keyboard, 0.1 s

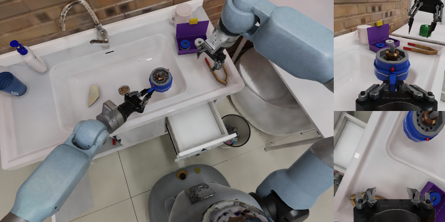R 151 657 403, -11 99 10, -69 -15 71, 69. L -62 699 308, 58 43 69, 77 0 -64, 14. Camera 1339, 0 95 30, 100 0 0

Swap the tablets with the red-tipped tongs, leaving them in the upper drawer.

R> d6 f4 w3 i2 q2 l2 L> x14
